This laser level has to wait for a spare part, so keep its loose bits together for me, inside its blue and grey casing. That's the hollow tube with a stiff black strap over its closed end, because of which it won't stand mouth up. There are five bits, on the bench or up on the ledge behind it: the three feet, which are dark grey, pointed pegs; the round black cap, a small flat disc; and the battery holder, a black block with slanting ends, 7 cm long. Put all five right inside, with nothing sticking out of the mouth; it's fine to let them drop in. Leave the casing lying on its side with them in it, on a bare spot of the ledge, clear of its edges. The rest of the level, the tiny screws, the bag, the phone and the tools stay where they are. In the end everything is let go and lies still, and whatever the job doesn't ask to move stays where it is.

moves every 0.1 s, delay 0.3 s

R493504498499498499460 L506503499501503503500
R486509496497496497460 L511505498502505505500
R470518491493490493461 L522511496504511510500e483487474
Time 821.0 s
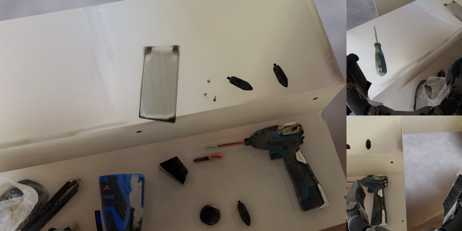C569 R599671302487527595599500514121e577698183 L399667299545526585588500453120e414689193

R459525487491485490480 L531515495506517515500e449457444
R453528485489481488492 L537523492504521520500
R452529485487480486500 L541527491504525524500e430425462
R453527485486479485500 L546528489505528527500e441434483
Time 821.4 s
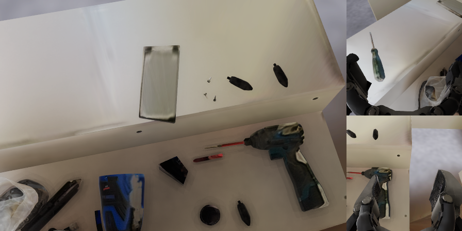C569 R591676300480534592597494524075e579697181 L404668299551525583583512445120e409685188

R453526486486478485500 L547528488505530528500e453446501
R455524487487477485500e547479518 L545525488504529527500e464460513
R456524487487477485500e549475526 L536519491504524523500
R459527485486478484500 L531514494504522522500
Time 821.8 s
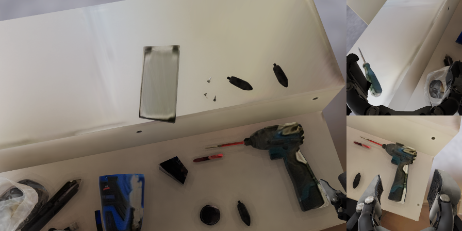C569 R572688294464556574584485552071e588694181 L416674297563535569557540428120e389666177

R457525486487478485500 L530511494504522522500e474463527
R456525488487478485500e515482552 L530510494505523523500e473454531
R456525488487477485500e522468560 L530514491503523524500
R459528488488478484500 L529513491503522523500
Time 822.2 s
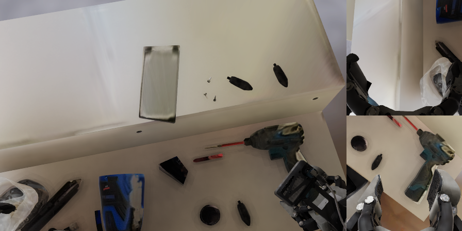C569 R554699288458577548559483579071e603686192 L430682294568554550512558419120e378653185

R460529488488480484500 L529511492503522523500
R462528490490483488500e491473557 L529510492503523523500e492450552
R469525494493486490500 L529510491503523523500e499446557
R481520496495491493500 L529512489502523523500
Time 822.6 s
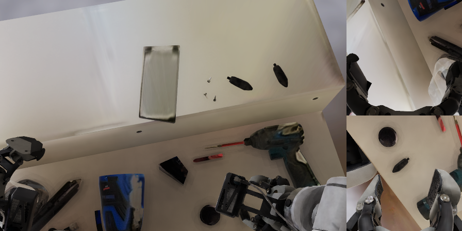C569 R538709283463590523533490594071e608678211 L440686292561571535473560425120e370639197

R488514498497494496500e492489520 L531512488501524523500
R497507500499498498500e502485513 L530511488501524523500e534440569
R500502502 L531510489501524523500e549435568
R502500501 L527511489502524524500
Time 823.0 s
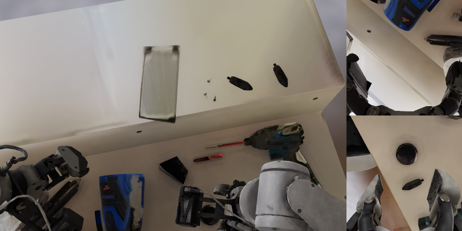C569 R524720279473596504512499599071e603671229 L453690289541589521429545445120e372617223

Re505485508 L530512489502524522500
Re507481509 L528514489501521518500e569466544
R503500502 L525515491500517514500e568471533
L512513497501511511500
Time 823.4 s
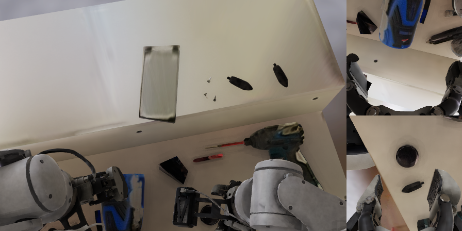C569 R523721279474597503511500599071e603667232 L465694284516598513405519474120e391596248

Re504483508 L505511500501507507500
Re505482509 L502506500500503503500e518492503
R503499502 L501502500e511492500
L499499502
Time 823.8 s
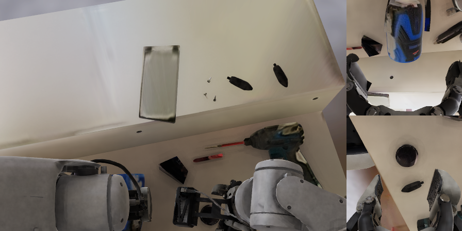C569 R523721279475597503511499599071e605664233 L473699280501599512400502494120e413587260

hold
hold
hold
hold
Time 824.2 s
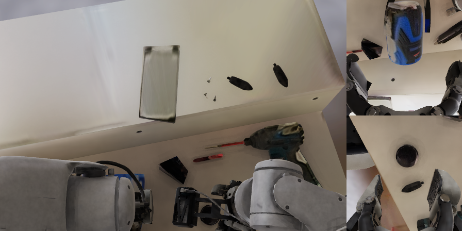C569 R523721279475597503511499599071e606661235 L474701280499599512400499497120e417585260

hold
hold
hold
R499501507501497500500 L499509501
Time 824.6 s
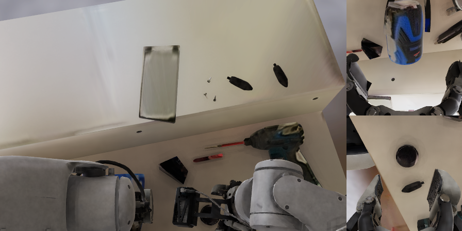C569 R523721279475597503511500599071e606660236 L474701280499599512400499497120e417585261

R499502514503494499500 L499517503
R498505515503495499500 L497537505e521512515
R496508512502496500500e495490510 L497551508500498500500e526522521
R494519500498502500500e495495507 L494551506
R494528491496508499500 L496544504
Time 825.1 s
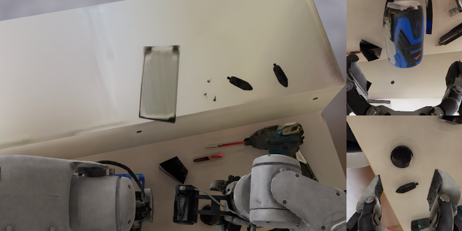C569 R523721283475597504506497600071e605659237 L474706282500599513400500497120e419588263

R492528488497505500500 L498532502
R493524490 L498523501
R496515495 L499514501
R498510496 L499510501
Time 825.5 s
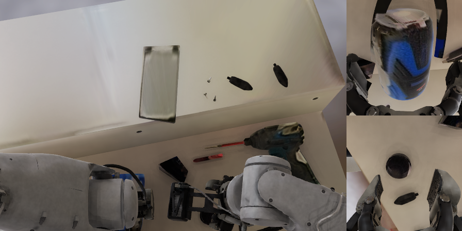C569 R521729283475597504511499599071e603659239 L473723285499599513400500495120e427597270

R499505499e498497503 L500505501
R499503499e499496504 L500502500
hold
hold
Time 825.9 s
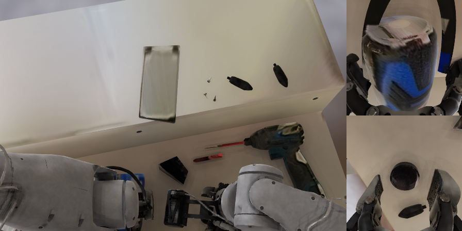C569 R519734281475597503511500599071e602662238 L473728285499599513400500495120e428601271

hold
hold
R500500501499500500460 L500500500500500500460
R500500501499500500460 L500500500500500500460
R500500501500500500470 L500500500500500500460
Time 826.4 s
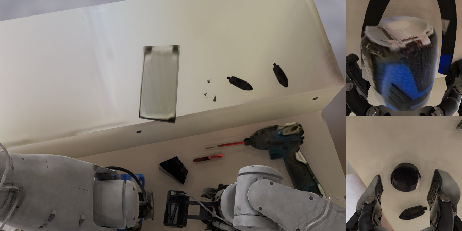C569 R519735280475597503511500599070e602661239 L473729285499599513400499495120e429602272

R500500500500500500485 L500500500500500500460
R500500499500500500485 L500500500500500500460
R500500499500500500485
hold
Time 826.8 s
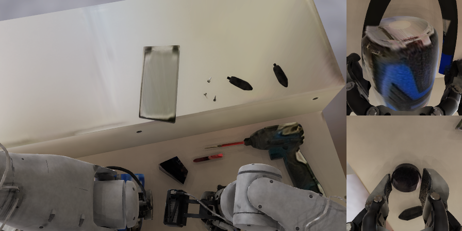C569 R519735281475597502511500599043e601661239 L473729285499599513400499495117e429602272

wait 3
R500488501 L500492500
R499475501 L499484500
R497459504501503501490 L499463505
R497451505501506502490 L498448509
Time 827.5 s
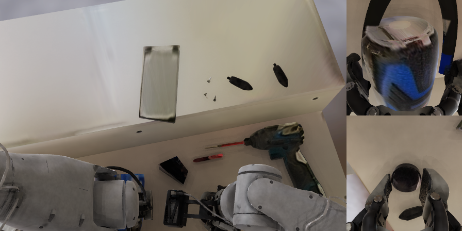C569 R519734280475597502511501599043e602660239 L473729285499599513400499495117e428601271

R494439508501510503490 L498439517502506497490
R491433510500513504490e503469512 L497438520502511495490
R486430514501514505490e499465515 L495442522505516491490
R487431517503515504490 L496448523508521487490
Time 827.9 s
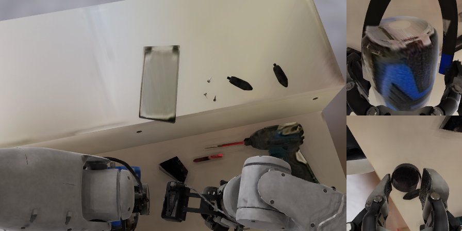C569 R518718281474596503518502598043e603655241 L472714286499599511400500497117e423591265

R482433518503516504490 L496455521512519484490
R479435520503517504490 L497458523515516482490
R475437524504517504490e479462519 L499463522518513481490
R473439526504517504490e476456518 L500466524521510481490
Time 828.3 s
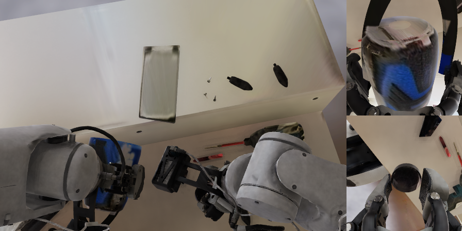C569 R514692286470595510540503592043e602643246 L471692295518597517404513524117e410579252

R470442530506517503490 L502472523523508481490
R468445532506517503490 L503476524524506482490
R464449533506515504490 L504482523524504483490
R462452536506515504490e457458508 L506485524526503484490
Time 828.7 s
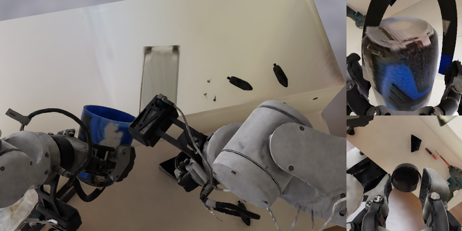C569 R505670294468593520559503580043e596632252 L471679303544584533415526546117e394581240

R458459539505514503490e450459505 L507491524526502486490
R458464543506513501490 L507494525526501487490
R461479537503507501490 L508495525527501488490
R465490532 L508497525527500490490
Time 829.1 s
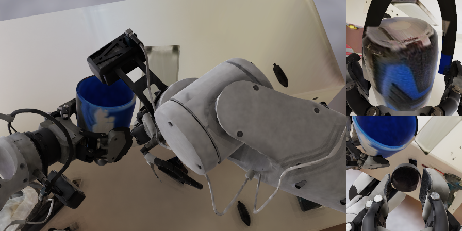C569 R490648309470589535578502563043e578617258 L474669315567548557427524565116e385593238

R479502522e468490496 L507497521522500492490e528513540
R488508512e485492497 L506496516518500494490e530507534
R499505507 L504495511514501498490
R500501502 L502495508509500499490
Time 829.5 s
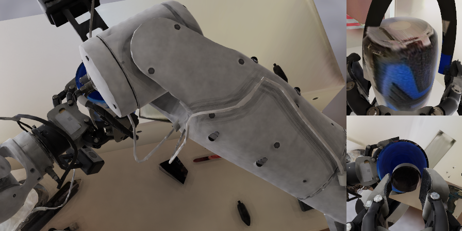C569 R475641323472587540583501556043e558609259 L477665326572509568431509572116e388603249

L501495505505500499490e510498508
L501497502e509495506
hold
L500498501
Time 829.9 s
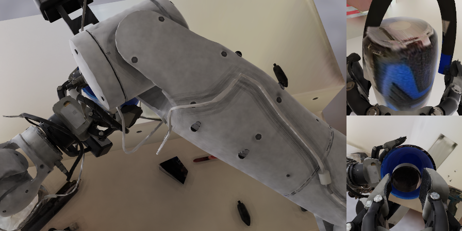C569 R474643325472587540583501556043e555608258 L478663330573494569431500573116e396605257

L500497501
L500497501
L500498501
hold
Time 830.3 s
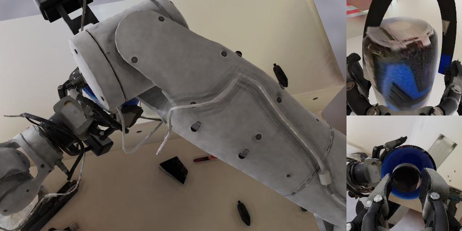C569 R474643325472587540583500556043e555607258 L478664330573494568432499573116e398604259

hold
hold
R500500500500500500514
R500500500500500500514
R500500500500500500511
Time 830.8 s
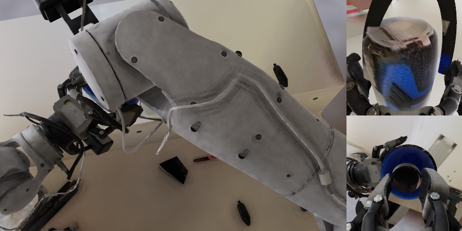C569 R474643325472587541583500556043e555607258 L478663330573493568432499573116e398604259

hold
hold
hold
hold
